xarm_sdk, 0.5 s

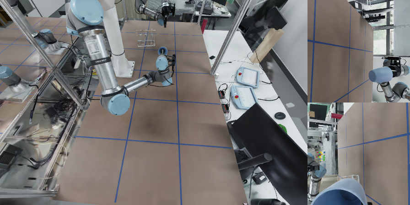R 434 -181 316, 2 89 -45, -1 -45 -89, 4. L 450 244 384, 4 -91 -41, 1 -41 91, 88. Camera 419 -1139 1000, -3 58 -82, 100 6 0
right.set_servo_cartesian([434.2, -180.6, 316.4, -116.6, -0.1, -1.0])
right.set_gripper_position(41)
left.set_servo_cartesian([450.3, 244.1, 383.9, 114.1, -0.5, 2.5])
left.set_gripper_position(850)

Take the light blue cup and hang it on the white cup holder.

right.set_servo_cartesian([431.5, -40.7, 371.8, -86.9, 0.2, -1.0])
right.set_gripper_position(1)
left.set_servo_cartesian([432.4, 141.3, 410.1, 90.9, 9.9, -0.5])
